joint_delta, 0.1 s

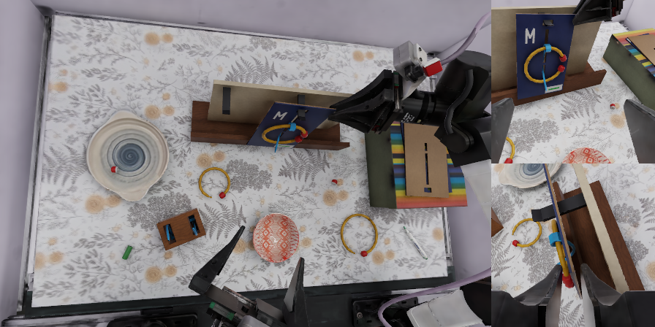R joints 12 124 116 -31 -62 -20, 480 -50 243, 17 94 -30, 94 -25 -25, 15. L joints -50 41 39 3 -22 -13, 238 109 318, 89 -46 2, -45 -86 22, 93. Camera 315 218 702, 12 -19 -97, -1 -98 19

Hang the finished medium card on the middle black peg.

R505497499500487498501
